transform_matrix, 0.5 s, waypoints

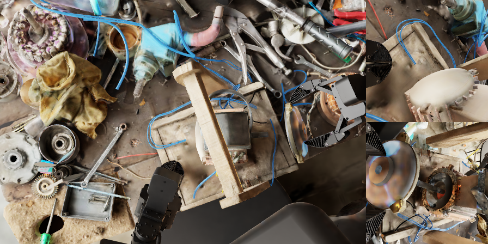R 137 -287 97, 19 65 -74, 94 -34 -6, 85. L 236 -15 49, 33 -57 -76, -87 -50 -1, 0. Camera 190 -4 1013, 12 -10 -99, -63 -77 0
right matrix: 0.286 0.940 0.188 0.137 0.684 -0.338 0.646 -0.287 0.671 -0.057 -0.739 0.097; gripper: 0.085
left matrix: 0.373 -0.867 0.330 0.236 -0.657 -0.498 -0.566 -0.015 0.655 -0.005 -0.756 0.049; gripper: 0.000

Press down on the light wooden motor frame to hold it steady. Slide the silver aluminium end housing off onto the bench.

right matrix: 0.294 0.952 -0.085 0.127 0.940 -0.272 0.206 -0.304 0.173 -0.140 -0.975 0.062; gripper: 0.045
left matrix: 0.381 -0.866 0.323 0.233 -0.663 -0.500 -0.557 -0.013 0.644 -0.002 -0.765 0.044
